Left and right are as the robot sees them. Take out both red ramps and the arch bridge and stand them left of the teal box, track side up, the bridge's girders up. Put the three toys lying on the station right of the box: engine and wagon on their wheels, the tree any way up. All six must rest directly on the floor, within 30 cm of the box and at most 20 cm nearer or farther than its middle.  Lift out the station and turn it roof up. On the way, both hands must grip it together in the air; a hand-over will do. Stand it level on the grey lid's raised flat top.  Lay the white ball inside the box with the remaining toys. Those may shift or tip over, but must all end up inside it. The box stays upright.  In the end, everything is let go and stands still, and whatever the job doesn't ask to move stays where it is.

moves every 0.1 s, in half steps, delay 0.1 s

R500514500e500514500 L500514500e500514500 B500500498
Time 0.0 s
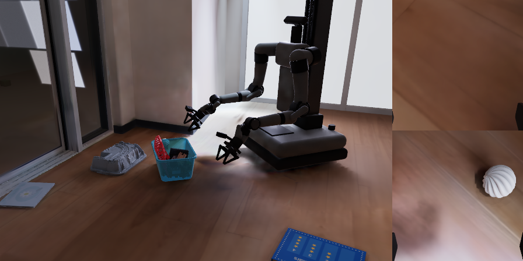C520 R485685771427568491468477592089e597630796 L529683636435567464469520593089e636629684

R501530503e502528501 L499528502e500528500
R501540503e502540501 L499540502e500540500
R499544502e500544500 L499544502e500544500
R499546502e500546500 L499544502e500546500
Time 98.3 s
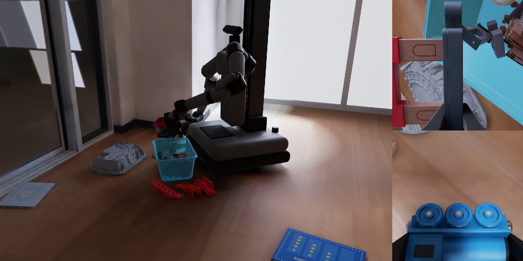C520 R456713793425551457449497586065e530617834 L463662694474575560536566434011e545585638

R481496470535432491490
R478494471538430490490
R482496472539428491490
R482496472539428491490
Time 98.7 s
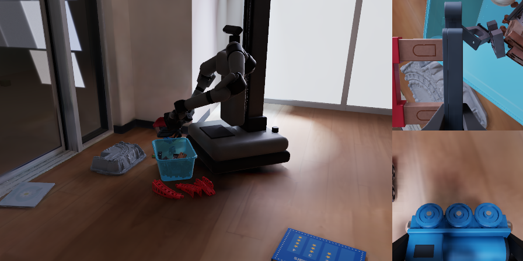C520 R454714787455569443414485549065e520610836 L463662694474575560536566434011e545585638

R484498473538430490490
R483496471536432489490
R484498469537434492490
R482496466538434494490
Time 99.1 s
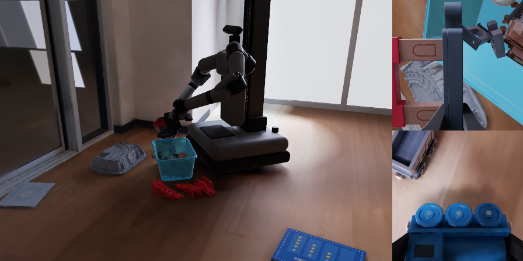C520 R453714783490587451401487496065e513607834 L463662694474575560536566434011e545585638

R480498465543440511490
R475496463545444529490
R481498464545446533490
R484500467547446534490
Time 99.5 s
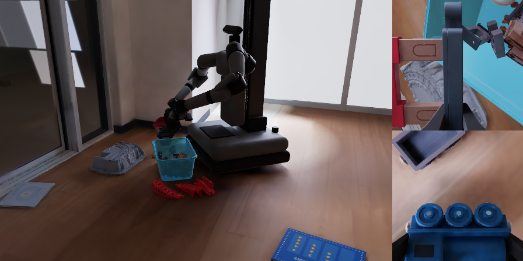C520 R450714777496598480414486451065e509610830 L463662694474575560536566434011e545585638

R480498472547446534490
R481498470545448533490
R483498477539456529490
R486500480534462525490
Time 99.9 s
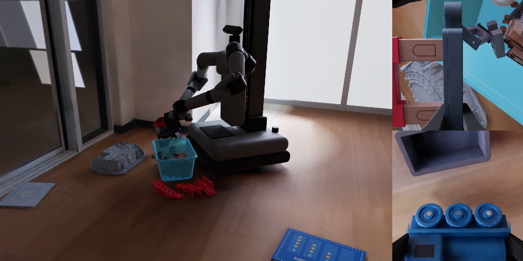C520 R448715772474596508443492418065e508614825 L463662694474575560536566434011e545585638

R485504484525470519490
R489510483519478513490
R493526491511490506490
R494538492
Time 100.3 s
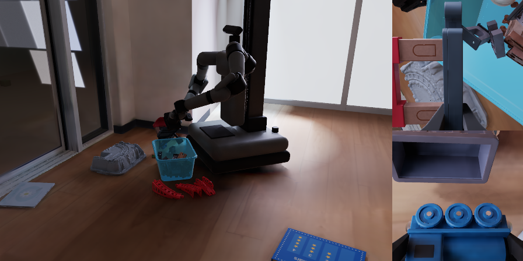C520 R446716769460590517459499409065e508618822 L463662694474575560536566434011e545585638

R497536497
R498526495
R497514497
R500508500
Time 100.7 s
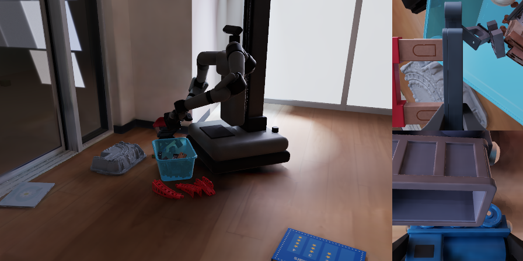C520 R445721768460590517460500408065e508622818 L463662694474575560536566434011e545585638

hold
hold
hold
hold
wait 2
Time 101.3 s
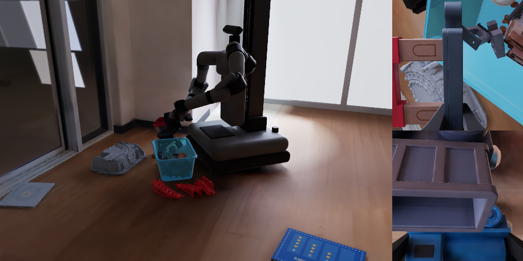C520 R445721768460590517460500408065e508622818 L463662694474575560536566434011e545585638

hold
R500502500502500501525
R500502500502500501525
R502502501500500500522
R501502503500500500505
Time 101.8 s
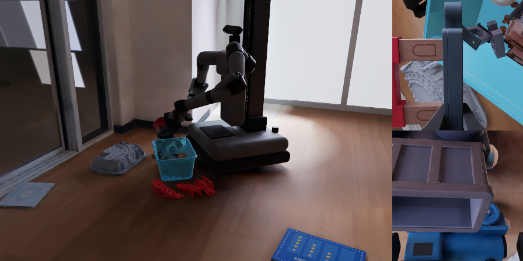C520 R445721768459590517461500408086e508622818 L463662694474575560536566434011e545585638

hold
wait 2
R499480502
R499458502
R498428499
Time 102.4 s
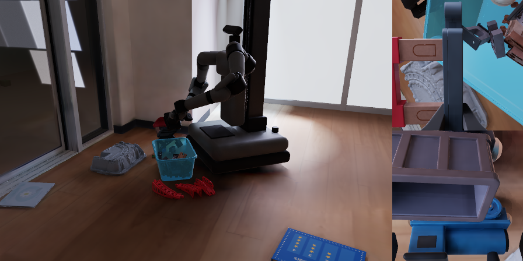C520 R445719768459590517461500408088e508620820 L463662694474575560536566434011e545585638

R499412502
R492396504495508496500
R496392505490516492500
R504404501478534479500
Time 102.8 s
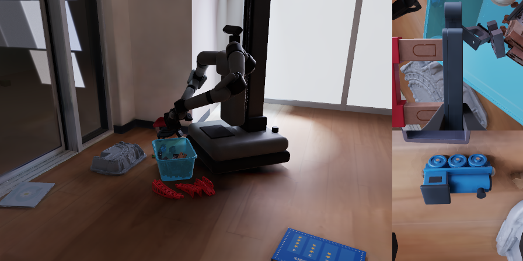C520 R447702767464592516457499410088e506609827 L463662694474575560536566434011e545585638

R505414498465552468500
R506416496460558464500
R509416493458558464500
R512416491458558464500
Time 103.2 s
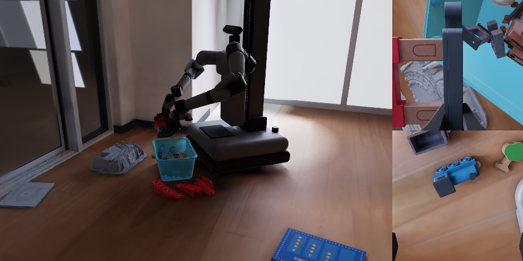C520 R451685766492600499426493433088e503594832 L463662694474575560536566434011e545585638

R510416495460558462500e490396509
R509420493460558462500e497400503
R501418492460558464500
R496426486461556467500
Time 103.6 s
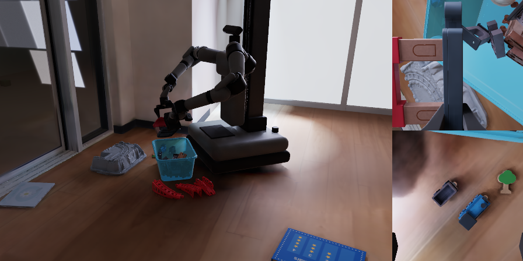C520 R455668763514593466404504471088e501576834 L463662694474575560536566434011e545585638

R500440481461556467500
R502456477468550470500
R498462476473544474500
R494466468475542476500
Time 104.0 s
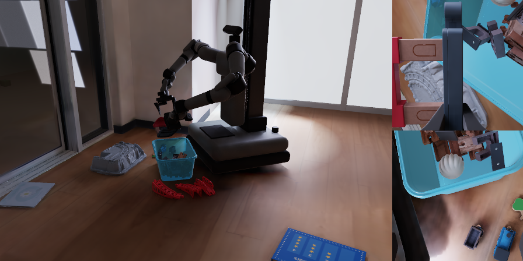C520 R456657758517576438403526505088e503566834 L463662694474575560536566434011e545585638

R493474466476544477500
R493480459476544477500
R491482454476542477500
R491486448476542477500
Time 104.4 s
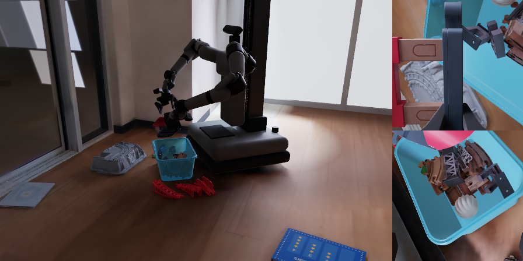C520 R456652751507562422416546529088e504565834 L463662694474575560536566434011e545585638

R490488445475542476500
R492490444475542474500
R495492443475542474500
R498500440478534479500
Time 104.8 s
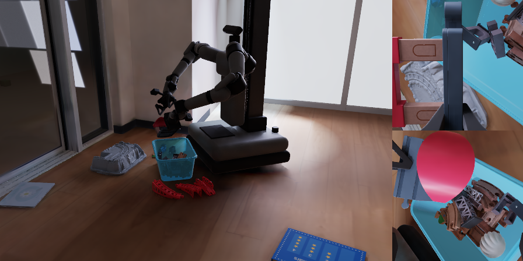C520 R453649741490548413437565543088e503570834 L463662694474575560536566434011e545585638

R497508437483528483500
R496514441491514490500
R496516446495502496500
R496514471
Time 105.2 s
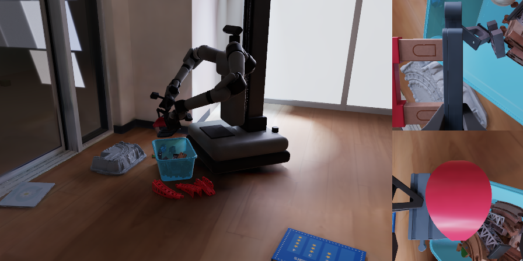C520 R452651729481541411451574545088e501580833 L463662694474575560536566434011e545585638

R497506490
hold
hold
R490512481501502503500
R482518468
